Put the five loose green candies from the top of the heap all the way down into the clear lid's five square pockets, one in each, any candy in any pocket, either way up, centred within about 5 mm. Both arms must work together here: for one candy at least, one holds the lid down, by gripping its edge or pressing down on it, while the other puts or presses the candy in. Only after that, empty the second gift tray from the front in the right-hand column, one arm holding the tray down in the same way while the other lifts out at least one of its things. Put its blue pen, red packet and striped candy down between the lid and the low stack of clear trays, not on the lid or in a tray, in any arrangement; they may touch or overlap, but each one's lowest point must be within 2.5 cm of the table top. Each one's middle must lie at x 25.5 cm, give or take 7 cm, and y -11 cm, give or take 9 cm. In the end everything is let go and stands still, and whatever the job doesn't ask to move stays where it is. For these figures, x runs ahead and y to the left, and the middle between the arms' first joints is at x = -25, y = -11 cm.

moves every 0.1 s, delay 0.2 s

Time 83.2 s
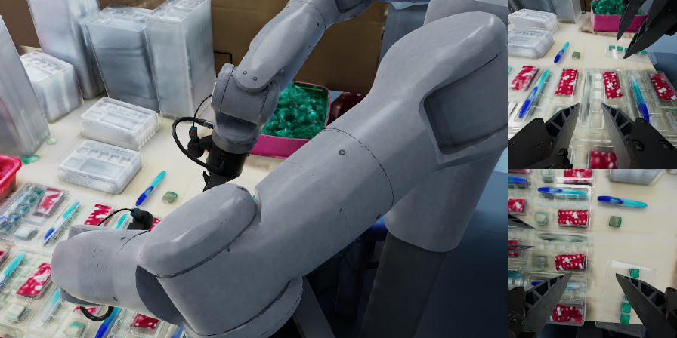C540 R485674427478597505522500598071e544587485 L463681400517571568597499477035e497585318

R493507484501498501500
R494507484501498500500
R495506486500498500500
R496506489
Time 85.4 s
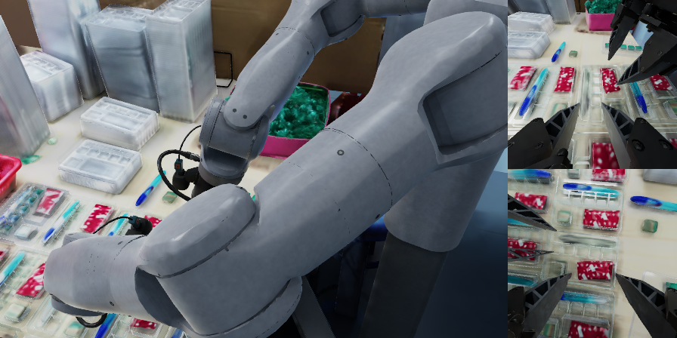C540 R479681414474596504517500599070e538591472 L463682398518571568596500474028e497585318

R500508501 L499508502
R500508500 L499508502
R500507500500499500500 L500508501
R501506500 L500507501
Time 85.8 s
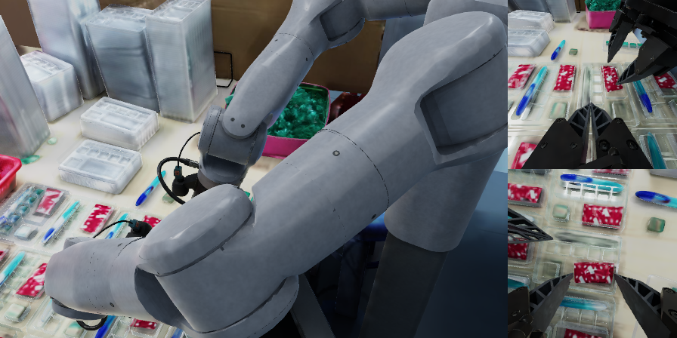C540 R479684414475597504515500599065e538593471 L463685398518571568596501473000e497586320

R501505500 L500507501
R500504500 L500507501
R500504500 L500506501
R500504500 L500505501
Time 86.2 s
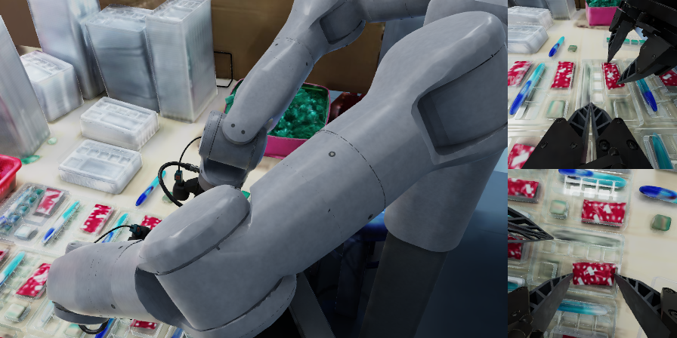C540 R479687414475597504514500599065e538594471 L463687398518571568596501473000e496588321

R501502500 L500503501
hold
hold
hold
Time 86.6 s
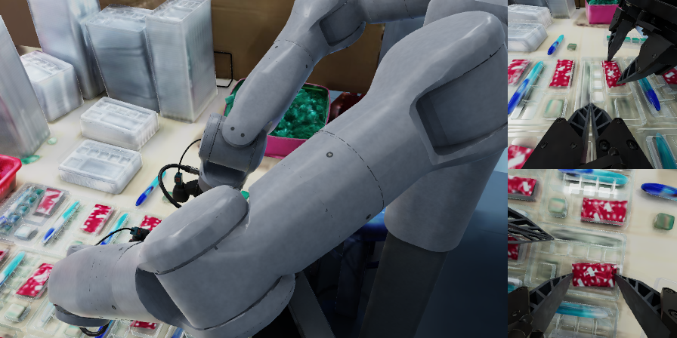C540 R479688414475597504514500599065e538594470 L463689399518571568596500473000e496589322

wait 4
R500500501500500500481 L500501500
R500500501500500500481 L500502500
R500500500500500500489 L500502500
R500500500500500500492 L500502499
R500486501500500500492 L501502499
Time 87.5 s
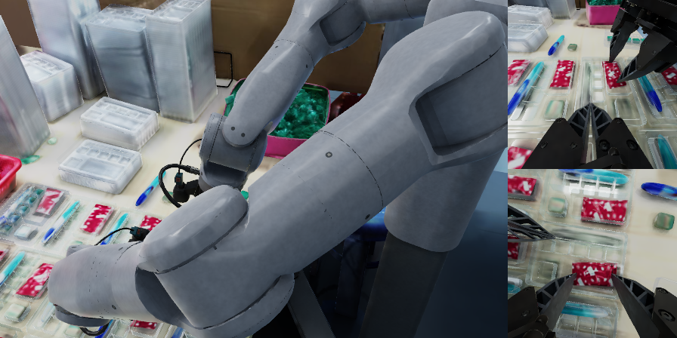C540 R479688414475597504514500599054e539594470 L462689399518570569596501474000e496589322

R499473501500500500492 L501502499
R495475515 L501502499
R493485530 L501502499
R494492535 L501502499
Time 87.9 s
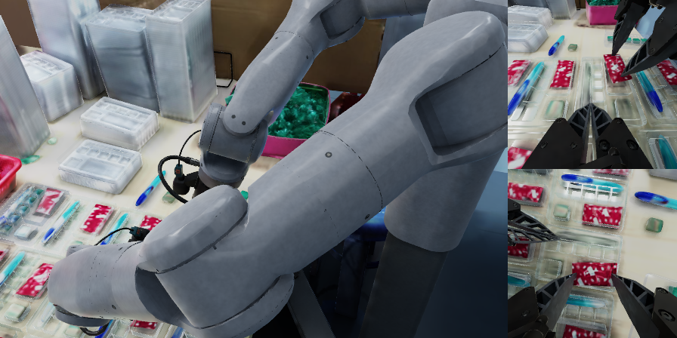C540 R479682415475597504513500599054e539591473 L462689399518570569596501474000e496589322

R493495535 L501502499
R493498536 L501502499
R493500540 L501502499
R496500526e509501513 L501502499
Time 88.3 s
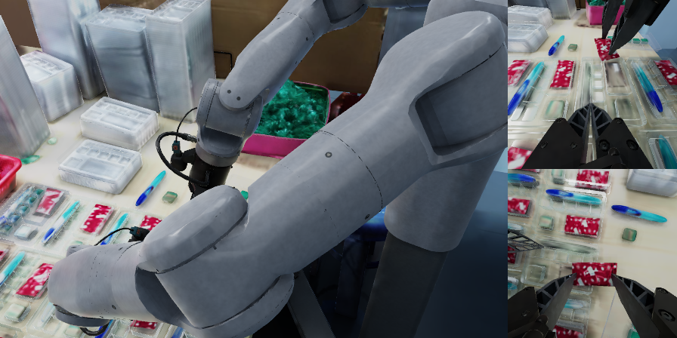C540 R478679425475597503513500599054e541588480 L462689399518570569596501474000e496589322

R495500526e509501512 L501502499
R495501530 L501502499
R494501537 L501502499
R495499527 L501502499
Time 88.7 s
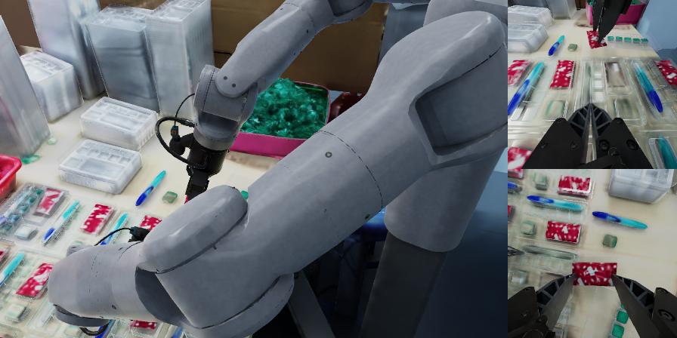C540 R475679438475597503513500599054e545587486 L462689399518570569596501474000e496589322

R496505520 L501502499
R497510517 L501502499
R498511517 L501502499
R499509512 L501502499
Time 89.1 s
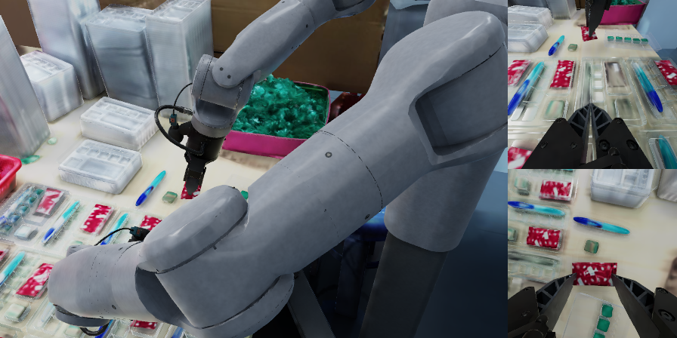C540 R473680447474597503513500599054e547586489 L462689399518570569596501474000e496589322

R499509507 L501502499
R500510503 L501502499
R501509500 L501502499
R501507499 L501502499
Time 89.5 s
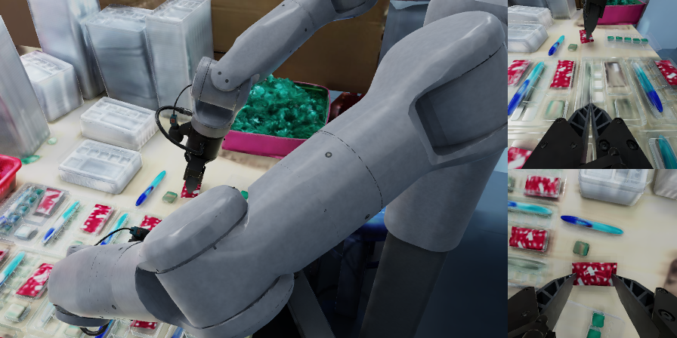C540 R473684452475597504514500599054e548587490 L462689399518570569596501474000e496589322

R500506499 L501502499
R499506500 L501502499
R499507499 L501502499
R500506500 L501502499
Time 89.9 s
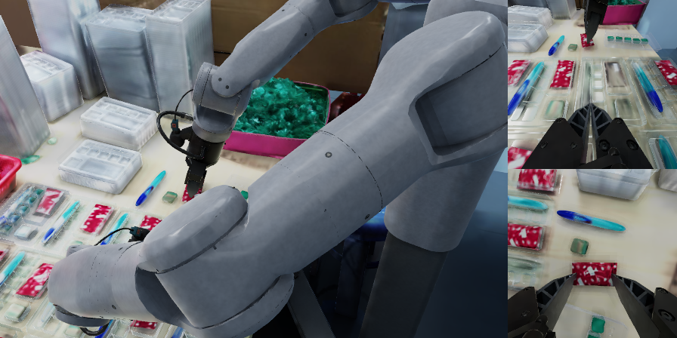C540 R473686452475597504514500599054e548588489 L462689399518570569596501474000e496589322

R500503499 L501502499
L501502499
L501502499
L501502499
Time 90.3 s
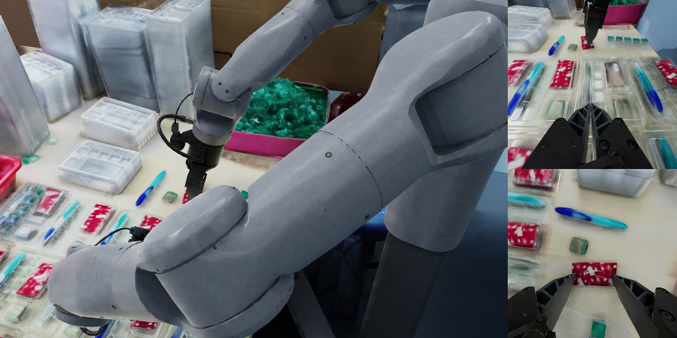C540 R473688452475597504514500599054e548589488 L462689399518570569596501474000e496589322

L501502499
L501502499
L501502499
L501502499
R500500500500500500514 L501492499500500499524
R500500500500500500511 L501482499500500499524
R500489500500500500507 L498472494500500500517
R500479500 L494467490
R498466501 L491465483
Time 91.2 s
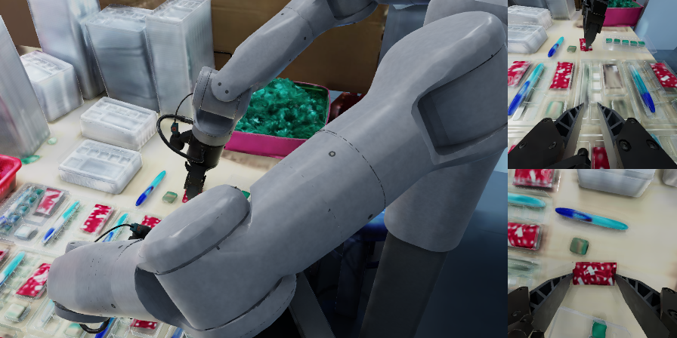C540 R473688452475597504514500599064e547589488 L463687399519571568596499474021e496588321

R499459502 L490464479
R498465502 L492477487
R498476501 L496490497
R500485501 L501497501
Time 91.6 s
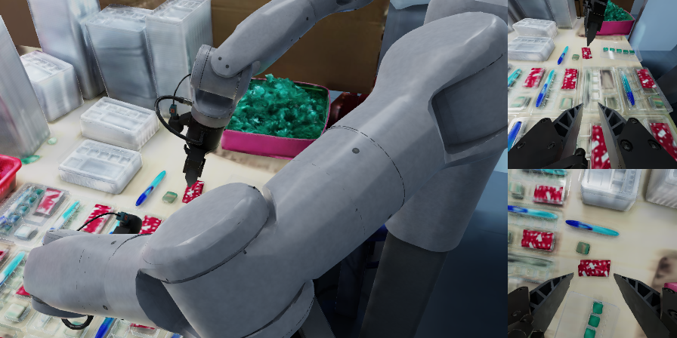C540 R473675452475597504514500599064e548584492 L461674392519571568596500474023e499581314

R500488501 L500497501
R500490501 L499497500
R500491500 L499497500
R500492500 L499498500
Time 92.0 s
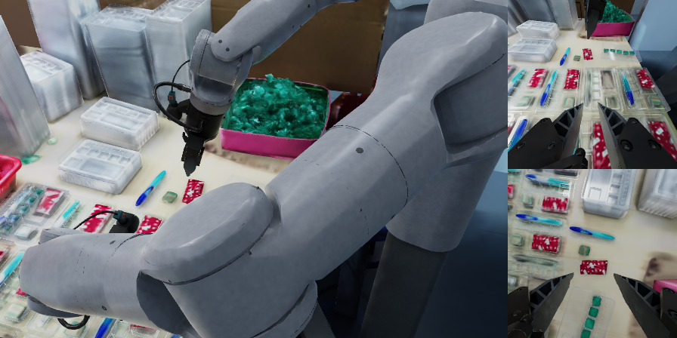C540 R473670452475597504514500599064e549580494 L460673391519571568596500474023e500580313

R500493501
R500493501
R500493500
R500495500
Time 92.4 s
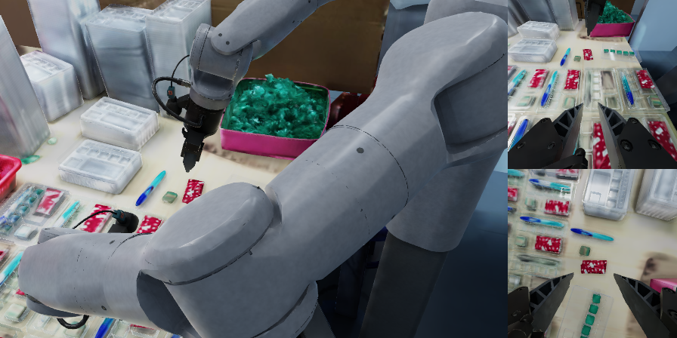C540 R473667452475597504514500599064e549579494 L460672391519571568596500474023e500580313

R500497500e503503502
Re503504502
hold
hold
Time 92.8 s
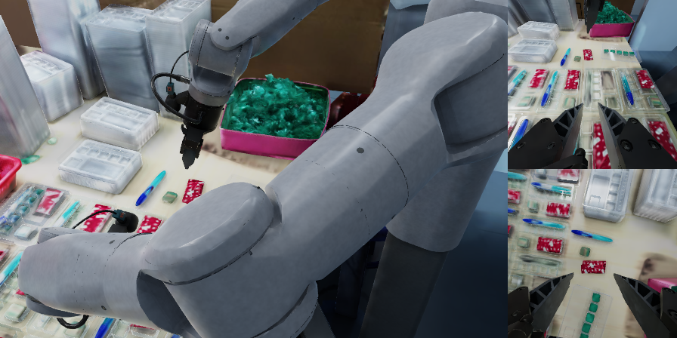C540 R473665452474597504514500599064e549579494 L460672391519571568596500474023e500580313

hold
hold
hold
hold
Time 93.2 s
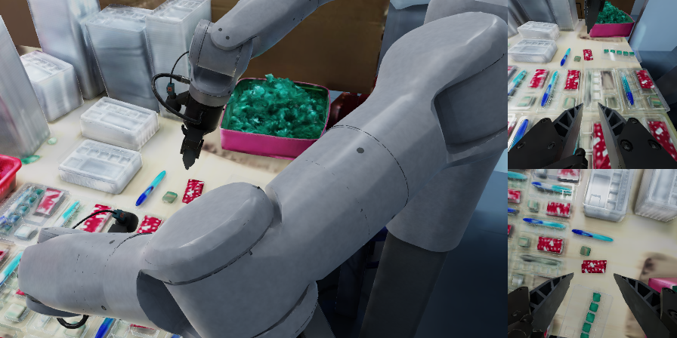C540 R473666452475597504514500599064e549580494 L460672391519571568596500474023e500580313

hold
hold
hold
hold
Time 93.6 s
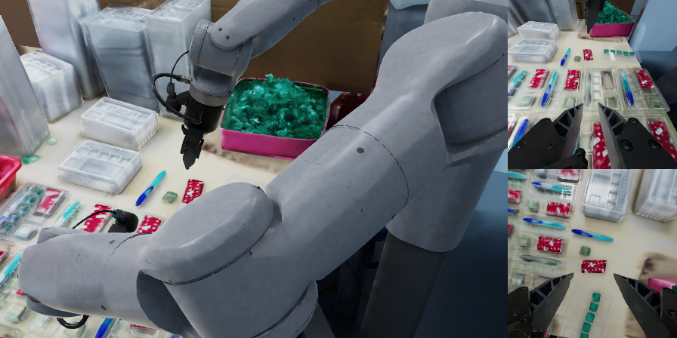C540 R473666452475597504514500599064e549580494 L460672391519571568596500474023e500580313

hold
hold
hold
hold
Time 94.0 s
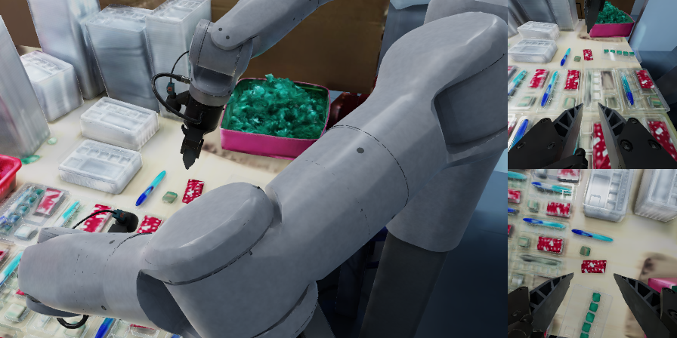C540 R473665452475597504514500599064e549580494 L460672391519571568596500474023e500580313

done
